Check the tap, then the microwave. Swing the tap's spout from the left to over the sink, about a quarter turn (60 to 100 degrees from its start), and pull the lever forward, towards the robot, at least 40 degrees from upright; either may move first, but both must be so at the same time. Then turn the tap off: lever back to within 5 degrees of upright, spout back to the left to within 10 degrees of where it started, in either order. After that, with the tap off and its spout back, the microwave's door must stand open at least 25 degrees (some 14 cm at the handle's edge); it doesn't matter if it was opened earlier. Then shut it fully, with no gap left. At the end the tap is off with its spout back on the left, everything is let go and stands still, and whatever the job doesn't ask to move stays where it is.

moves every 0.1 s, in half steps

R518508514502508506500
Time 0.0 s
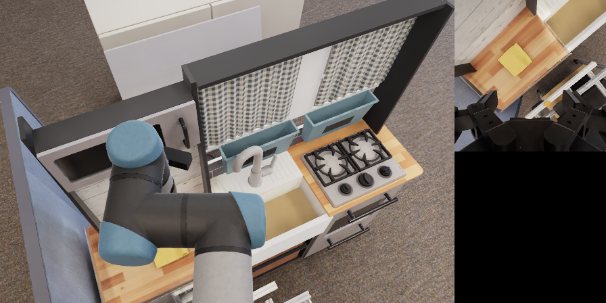C557 R466678321500600503596501471085

R534516529506514511500
R569532556511528522500
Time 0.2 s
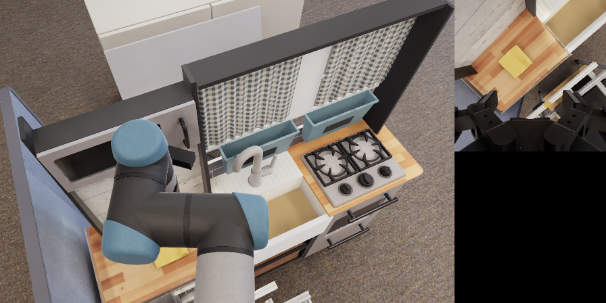C557 R468679323499600504595503469085

R596546579514540529500
R622558601519550539500
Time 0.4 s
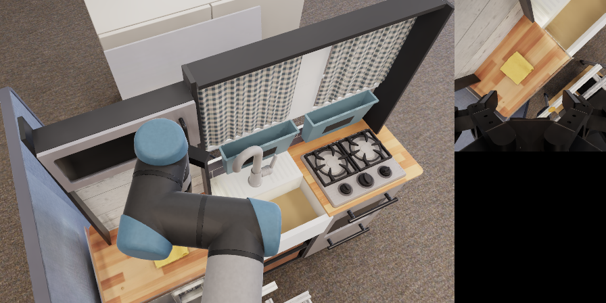C557 R473681327493600507592509462085

R638566616521558545500
R647572628523562548500
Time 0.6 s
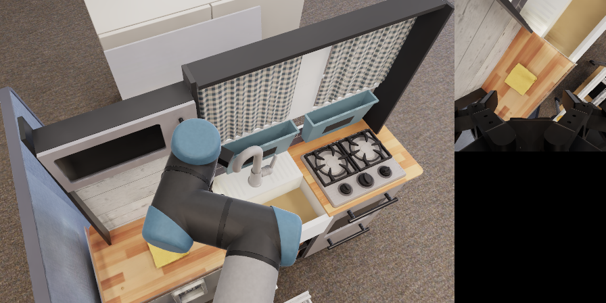C557 R478684333488599511588516455085

R650574635524564549500
R649574641524566549500
